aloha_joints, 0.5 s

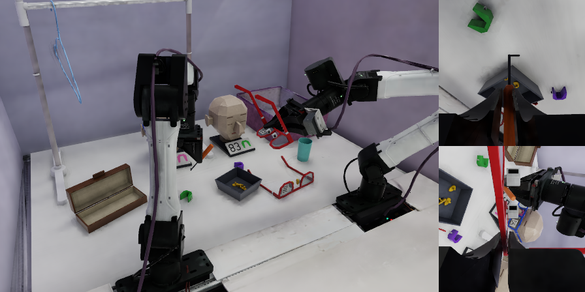R joints 46 47 37 -23 -29 -97, 167 -57 228, 16 87 -46, 25 41 87, 4. L joints -30 111 92 -76 -3 -97, 290 109 114, -5 7 -100, 92 -40 -8, 13. Camera -466 417 610, 78 -39 -49, -45 -89 1
[-0.517, 1.933, 1.612, -1.329, -0.049, -1.686, 0.13, 0.811, 0.814, 0.653, -0.395, -0.505, -1.693, 0.04]

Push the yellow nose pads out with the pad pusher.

[-0.644, 2.036, 1.579, -1.199, -0.558, -1.737, 0.00, 0.811, 0.815, 0.653, -0.398, -0.505, -1.696, 0.00]
